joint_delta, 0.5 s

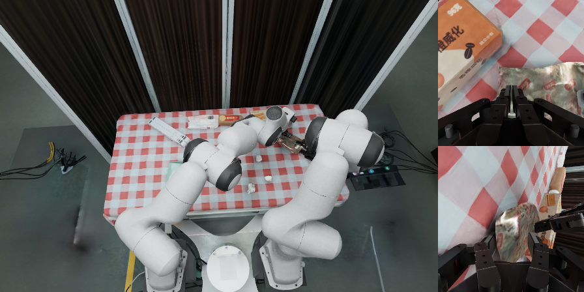R joints -22 34 -16 -128 91 114 68, 502 -428 35, 62 60 -51, 37 35 86, 45. L joints -44 60 -2 -73 -4 157 -40, 586 -352 44, 26 -34 -91, -74 -68 4, 4. Camera -177 15 1236, 51 -1 -86, -4 -100 -1

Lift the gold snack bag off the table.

R486507507502519462485500 L500500500499500500500501
